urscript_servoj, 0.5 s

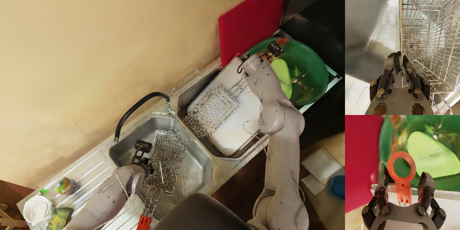R joints 22 -41 -81 -36 110 36 0, 462 -796 237, 18 -67 -72, -98 -4 -21, 83. L joints -17 -81 38 -85 -25 6 -24, 437 -69 163, 19 -44 -88, -83 -55 10, 3. Camera 169 12 1305, 31 -25 -91, -63 -78 0
servoj([0.3921, -0.7193, -1.4093, -0.6276, 1.9197, 0.6300, 0.0056]) # right
rq_move(79) # right
servoj([-0.3016, -1.4215, 0.6571, -1.4813, -0.4407, 0.1086, -0.4157]) # left
rq_move(249) # left

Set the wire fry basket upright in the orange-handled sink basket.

rq_move(192) # right
servoj([-0.3006, -1.4237, 0.6591, -1.4815, -0.4386, 0.1027, -0.4091]) # left
rq_move(145) # left
